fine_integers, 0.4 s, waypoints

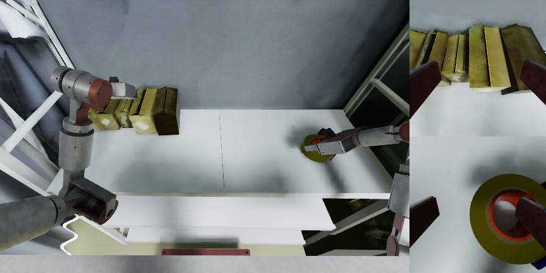R 532 -458 87, 52 28 -81, 46 -89 -1, 84. L 657 328 243, 75 0 -66, -1 -100 -1, 84. Base. Head 0 48. Camera 63 3 660, 67 0 -75, 0 -100 0
53152,-45773,8681,-27709,-6699,-8949,8400,65724,32850,24301,-28602,116,-12900,8400,0,0,0,2,8362

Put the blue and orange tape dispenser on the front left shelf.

54003,-45950,7869,-27709,-6699,-8949,8400,65733,32839,24320,-28558,77,-12798,8400,0,-3,2,0,8333
